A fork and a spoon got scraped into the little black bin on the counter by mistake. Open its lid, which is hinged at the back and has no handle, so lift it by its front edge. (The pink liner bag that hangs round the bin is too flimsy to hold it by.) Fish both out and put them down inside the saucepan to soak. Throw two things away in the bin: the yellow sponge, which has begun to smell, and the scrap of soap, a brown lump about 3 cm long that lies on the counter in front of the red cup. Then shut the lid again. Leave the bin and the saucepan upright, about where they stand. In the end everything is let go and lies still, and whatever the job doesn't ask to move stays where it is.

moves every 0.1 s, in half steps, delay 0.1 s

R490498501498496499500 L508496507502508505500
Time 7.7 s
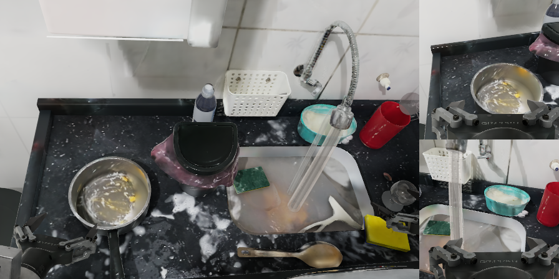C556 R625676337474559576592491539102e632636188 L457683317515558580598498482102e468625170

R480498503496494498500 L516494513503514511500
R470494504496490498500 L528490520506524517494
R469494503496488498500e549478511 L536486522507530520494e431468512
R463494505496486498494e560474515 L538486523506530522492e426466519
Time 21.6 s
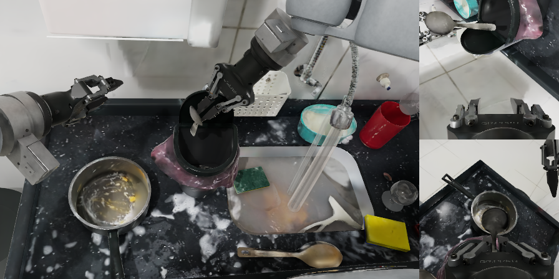C556 R512642350447583482431471566011e634565332 L472634368548550572440579486050e410604221

hold
R490504492506498501491
R476508485511498504491
R457510470517496507491
R445514463519492506491
R441514454521490507491
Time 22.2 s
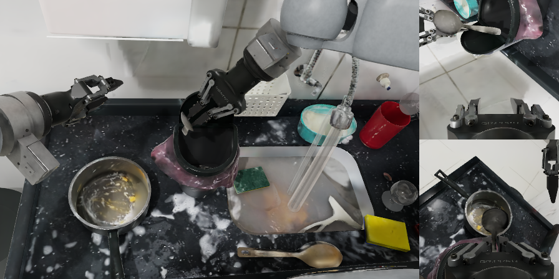C556 R506644348445583489431462562011e633565332 L472634368548550572440579486050e410604221

R442514457521492507491
R444516456521492507491
R442518457523492508491
R445526458524490506491
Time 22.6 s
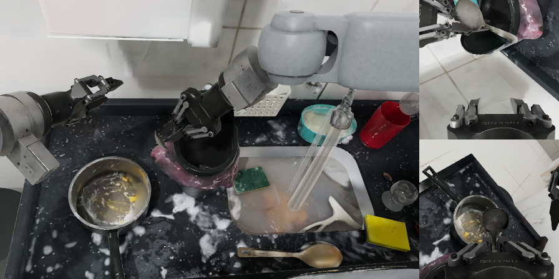C556 R494647341441581500431449551011e627565334 L472634368548550572440579486050e410604221

R449534460524490506491
R455544466518494505491
R460552469510494503491
R469560478504496500491
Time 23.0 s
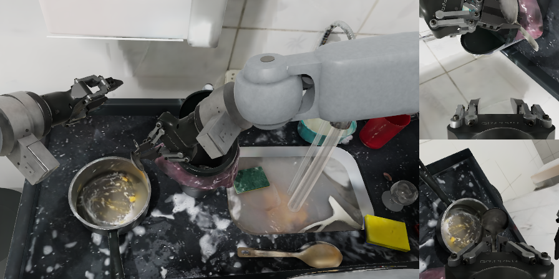C556 R484654336437577509431439539011e619568337 L472634368548550572440579486050e410604221

R473564487502498501491
R480566496
R485570499502500501491
R484568500
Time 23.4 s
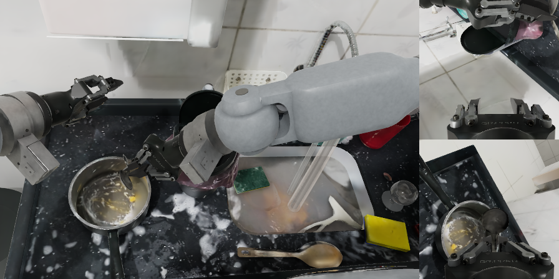C556 R479667333436576510431438537011e612575340 L472634368548550572440579486050e410604221

R485570499503500499491
R484568500
R487570499
R486566501502500501491
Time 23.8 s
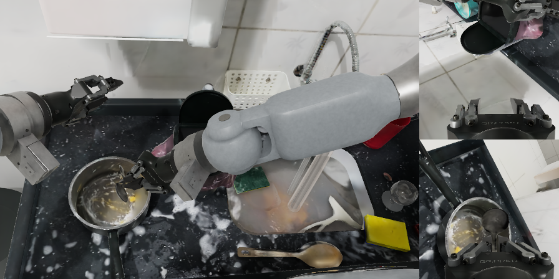C556 R476681333436576511431437536011e606583341 L472634368548550572440579486050e410604221

R486566501
R490552501
R494540503
R495532504
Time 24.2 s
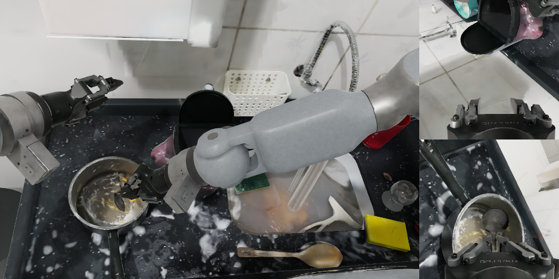C556 R474692334436576512431437536011e602590341 L472634368548550572440579486050e410604221

R496532503
R496520503502500501529
R496506503502500501529
R497500501502498501524e495492502
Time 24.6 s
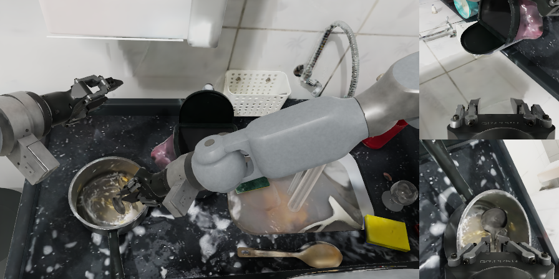C556 R474697334436576512431437535023e601593340 L472634368548550572440579486050e410604221

R497498501500500500507
hold
R498498504
hold
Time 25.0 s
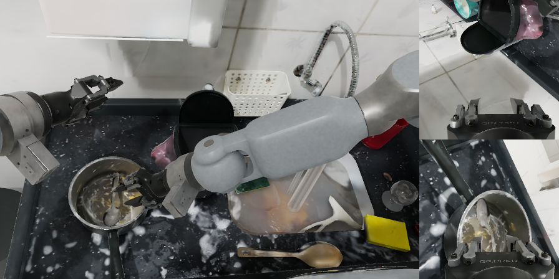C556 R474697334436576512431437535038e600593341 L472634368548550572440579486050e410604221

hold
R508490498
R517480498
R529460498
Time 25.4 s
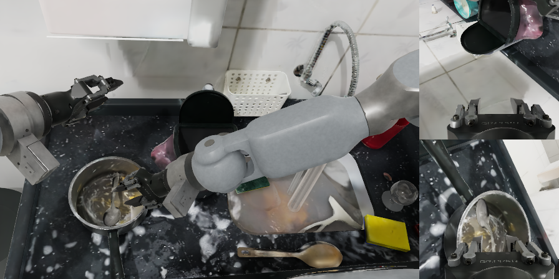C556 R474696334436576512431436535038e602591341 L472634368548550572440579486050e410604221

R539444496
R541420495
R541406493
R523436496
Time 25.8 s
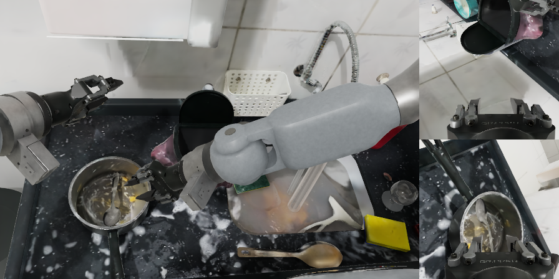C556 R482684333436576512431437536038e609584340 L472634368548550572440579486050e410604221

R507476499
R504500497
hold
hold
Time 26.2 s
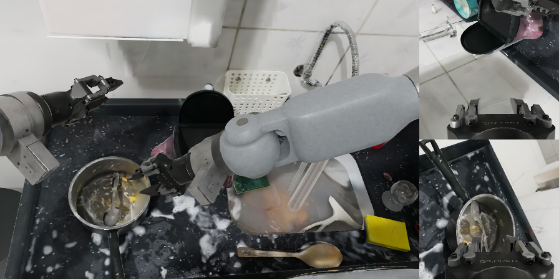C556 R483678333436576512431436535038e614579340 L472634368548550572440579486050e410604221

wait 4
R517496498495506502500
R533492498492512502500
R550486496486520504500
R560482487481524506500
R565480486481524506500e573490479
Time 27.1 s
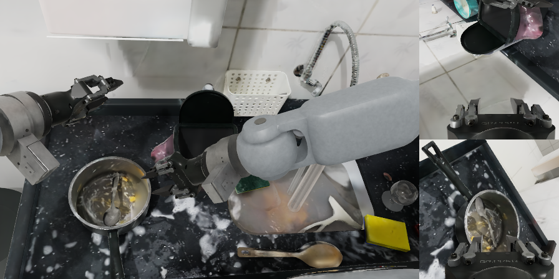C556 R492677332436576513437439547038e622580338 L472634368548550572440579486050e410604221

R565480486481524506500e568480476
R567480491482524504500
R568482492482524504500
R566480493481526506500
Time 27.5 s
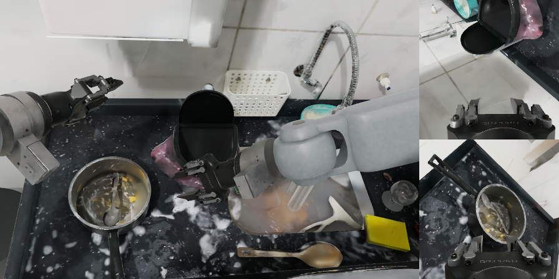C556 R505673330437576514449445566038e637578333 L472634368548550572440579486050e410604221

R566482493481526506500e568480460
R566486493481526506500e564472458
R569488499482526504500
R571492500484524500500 Le497488501
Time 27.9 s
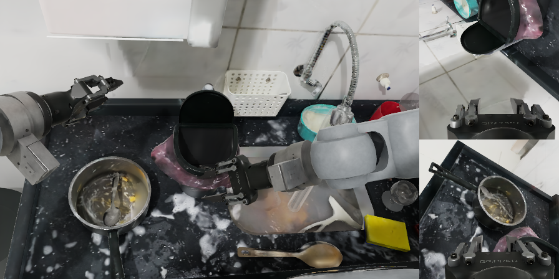C556 R519670328437576515465455582038e652576324 L472634368548550572440579486050e410604221

R571492505488520498500 Le497488501
R571494505489520496500e549468449
R570496506489520496500e541462450
R570498509491518495500
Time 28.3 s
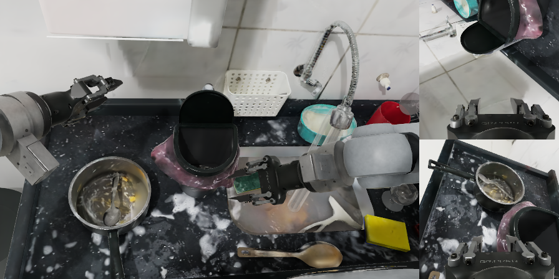C556 R533669329441579517478464591038e664574314 L472634368548550572440579485050e410603220

R571502512489518494500
R569504511489520494500
R570504514489520494500e533478448
R569504511489518496500e529474447
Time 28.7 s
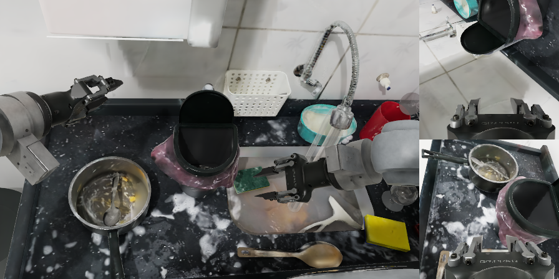C556 R548669330447583518489472595038e673571303 L472634368548550572440579486050e410603220

R571502516491518495500
R570504518491520495500 L506506497499500506500
R570504518489520494500 L515510494497498510500
R571504516489520496500e522492448 L523512492496498511500
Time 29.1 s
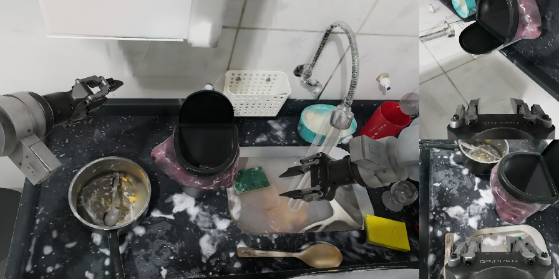C556 R562670332452586518501480598038e679569291 L473635368547552572438577485050e410602221

R570504518490520497500e518488451 L524514490495500513500
R572506519489520494500 L529518489494500515500
R571506521489522494500 L532520488493498517500
R570506522491522495500 L535522485492498518500
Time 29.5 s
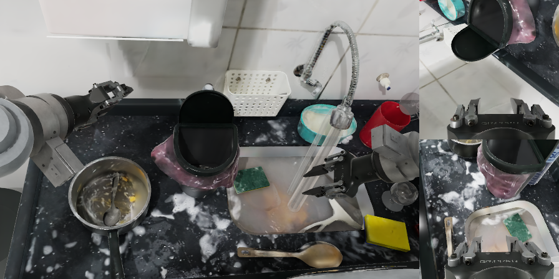C556 R576671334458589517514488598038e683568281 L477638367540559570431570480050e408598226

R570506522489520494500e509496466 L538522485494498519500
R569508524492514493500e505484475 L538524485494498519500
R572508526496510491500 L536524484492498518500
R572510526497510494500 L535522485492498518500
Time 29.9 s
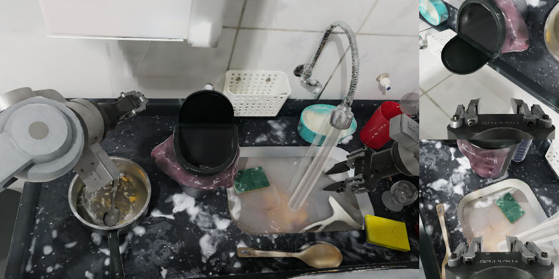C556 R590673338464592515525494597038e685569275 L483642364529567569423559475050e406589237

R569510529497510494500 L535522487492498518500
R570512530495510493500e495468497 L535524487492498518500
R569510529495508493500e490454506 L533524486492498518500
R575512530496508491500 L534526489492498518500
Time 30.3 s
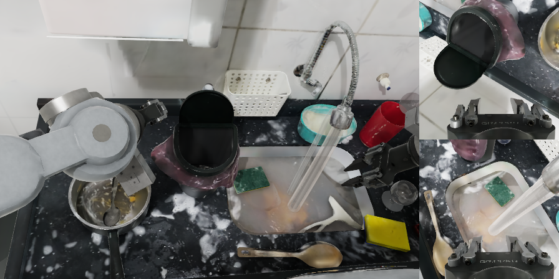C556 R603675342468594514530496595038e686568271 L489646362518573566417547470050e407576255

R572512531496508491500 L533524491492498518500
R572512531496508491500e484456516 L533522493491498516500
R571512532496508491500e479446522 L531520497492498514500
R574516532497508489500 L530520500490500510500
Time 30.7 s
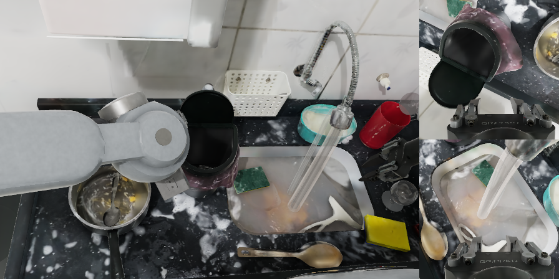C556 R616677347474596512535498594038e683561273 L496651360508579561413535466050e414563276

R570518530496510491500 L530522500487500507500
R570524527493510492500e475464537 L528520506488498505493e534498558
R569526529494510490500e469458544 L529520505489500503493e534504555
R573528529494516483500 L531520506489500503493
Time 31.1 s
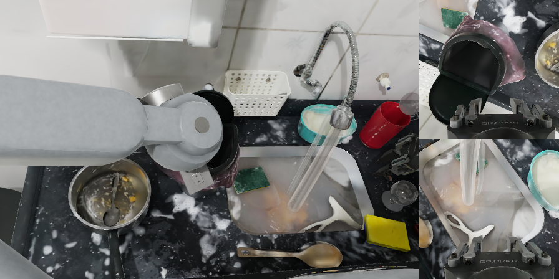C556 R629681353479597510541500591038e680555279 L503656359504584554411528463047e423559290

R568530526493520484500 L528520506488498505500
R562532528493520484500e464478558 L529518509488498505495
R563536530494522483500e455474569 L529518509489498503500
R564538529493520480500 L529520509489500503495
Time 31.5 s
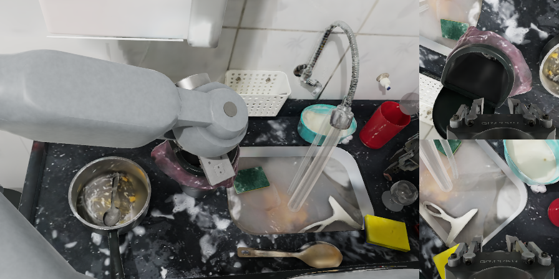C556 R642687358490599507554500584038e674551289 L509661359502589546411522461040e431559300

R563540526492520482500 L529522509489500503500
R555536528493518484500e457500565 L526518510491498504495
R546528525493514487500e452494563 L521514507491498504500
R542522519495510488500 L517512507494500503500
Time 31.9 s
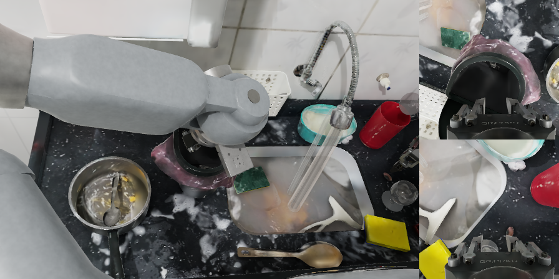C556 R652694363501600501565498576038e667551301 L515665360499592539410517459035e438559308

R528516511498506492500 L508506507
R520514509498506495500e462490536 L507506504497500501500
R516512513498506495500e452486542 L508506502495500502500
R528510511499504490500 L508506502
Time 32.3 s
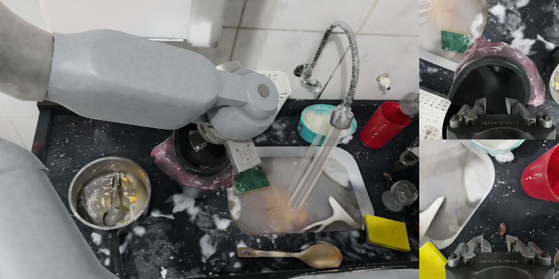C556 R657697365505600499570497572038e660550308 L518667361498593536410514459034e442560311

R521510507499504493500 L506504506497498501500
R515510506497504496500e462494532 L505506503
R512508507497502496500e452492537 L504504505
R518506508498502492500 L504504502497500501500
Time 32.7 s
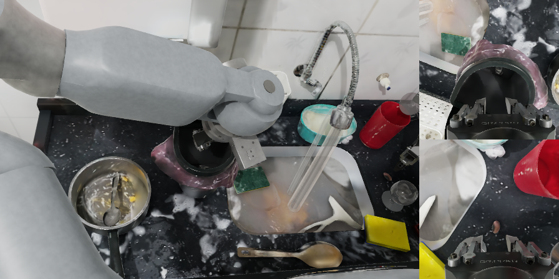C556 R660699366508600498572496569038e655550313 L519668361498594534410513458034e444560313

R516508504498504495500 L504504502
R511506506 L504502502
R506504506e472496519 Le510490503
R503502504e472494519 Le508490502
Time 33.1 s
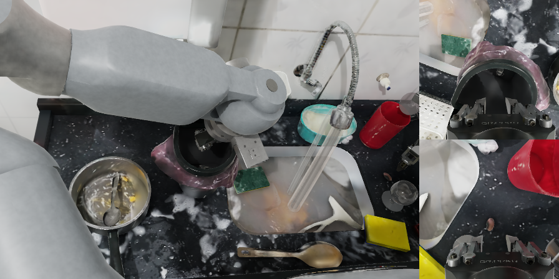C556 R662700367510599497573495568038e651550316 L520669361498594533410513458034e445560313

R506500501 L497498505
L498500504
hold
hold
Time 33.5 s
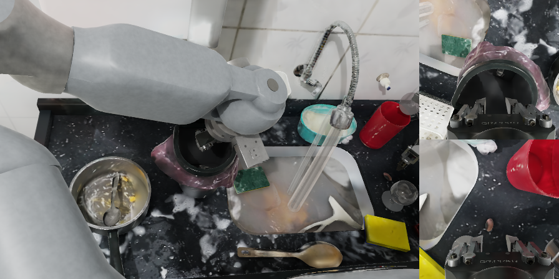C556 R663700367511599497573494568038e648549318 L520669361498594533410512458034e446560314

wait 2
L498512504496502503500
L496526507494502503500
R498512499500506500500 L494548511491504504500
R496522498500510500500e477510521 L494560511491506504500
R495536497500514500500e477520526 L493564512490506506495
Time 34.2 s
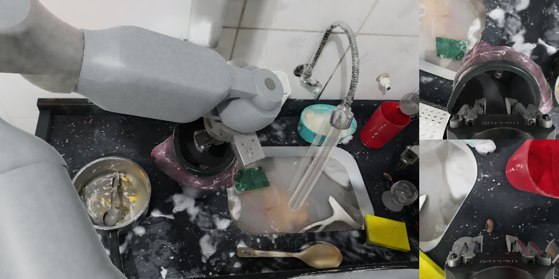C556 R662702367510599496575495566038e648550319 L520676363496596529409509460034e448562316

R501544498501518498500 L494564511488506505495
R499546497502518501500 L496564507488500500500
R496544498502516501500 L497564501487496495500
R500538500500508500494e484528521 L499564497487496495500
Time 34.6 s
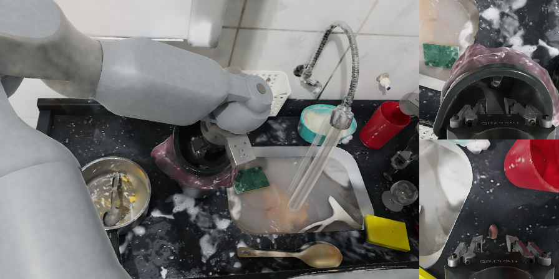C556 R661710367510599496582494556038e645556323 L519689364496598522408504462029e451568319

R501534498500502500494e476524523 L497564496487496495500
R505526498499500497494 L499556497490500497500
R505520498 L497546501494502499500
R504510502500500500487 L499524502497502501494
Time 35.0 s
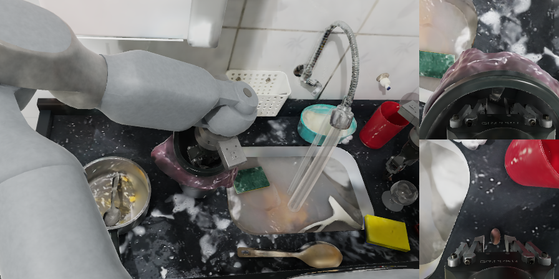C556 R661716367510599496584494554032e643560326 L519701363498599514408504461029e452575321

R501502503502500501487 L497510501497500501494e507498504
R500502500500500500487 L502502501500500500487
R501502498500500500488 L500500500500500500487
R500500500500500500490 L501500498500500500488
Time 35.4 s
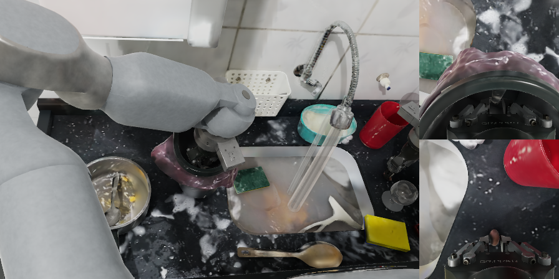C556 R661717367510599496584494554017e643561327 L519703363498599513408503461018e453576322

R500500500500500500491 L501500498500500500491
R500500500500500500495 L501500498500500500493
R500500500500500500495 L501500498500500500494
R500500500500500500495 L501500498500500500495
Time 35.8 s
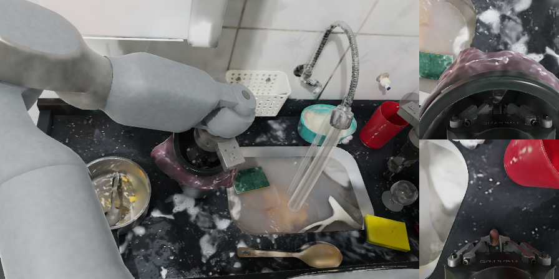C556 R661717367510599496584494554015e643561327 L519703363498599513408503461011e453576322

R500500500500500500504 L500500500500500500504
R498480499 L499488502
R497460501 L498474504503498499500
R490434501e482442488 L500448504509498500500
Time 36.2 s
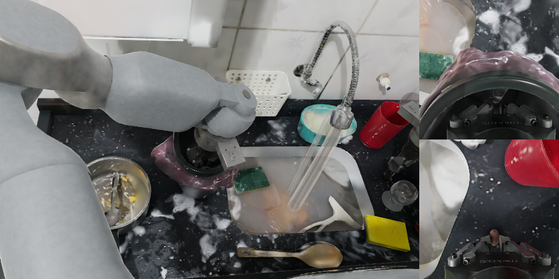C556 R661715367510599496584494554015e643559326 L519702363498599513408503461011e453575321

R483420498e475430484 L499430502512498502500
R466418491501486503500 L503410495516500504500
R454426484502476508500 L502402488518500505500
R441436474503472511500 L506396481518496501500
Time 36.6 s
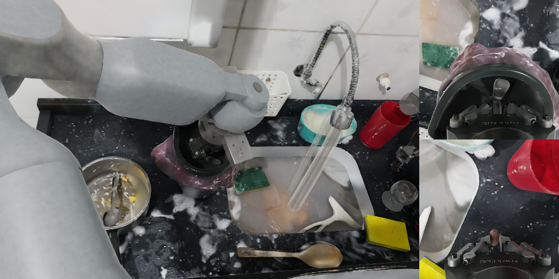C556 R656700366508600497580495559015e640546322 L519686364495597523409505460011e451566319

R437440474504472509500 L506398476518490496500
R433442472502472508500 L497408473516482493500
R433442472501472510500 L490416469513478489500
R436442471503470511500 L481422472512474486500
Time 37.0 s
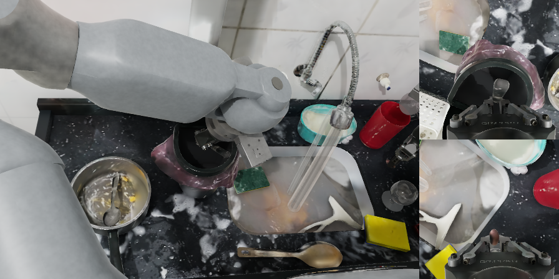C556 R644688361502600500567499574015e638534314 L518666359495594534413513452011e446557312

R436442471504470509500 L481424472513474484500
R460464481502484505500 L489456483508486490500e475474466
R485486494e509492484 L498486492e494482485
Re513502493
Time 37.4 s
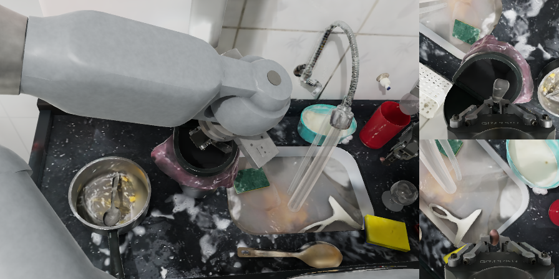C556 R635680357497600502555500584015e636526307 L515654355497592540422523441011e439552305

hold
hold
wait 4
R487496491503496504500 L488502498502508501500
R474492481505492507500 L473504494503516504500
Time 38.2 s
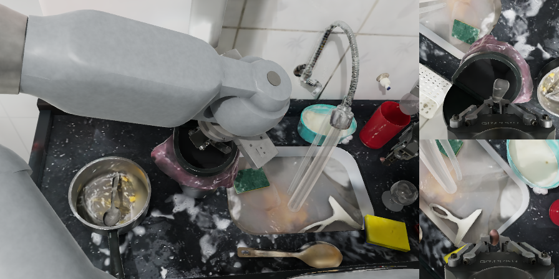C556 R634679357496600502554500584015e638526306 L514654355497592540421523443011e438551304

R458490465506488510500 L455508487502526508500
R449488456507486513500 L447510484504534509500
R443486455507486516500e534488455 L442512482504534509500
R444486456507486516500e539492453 L443514480502534508500
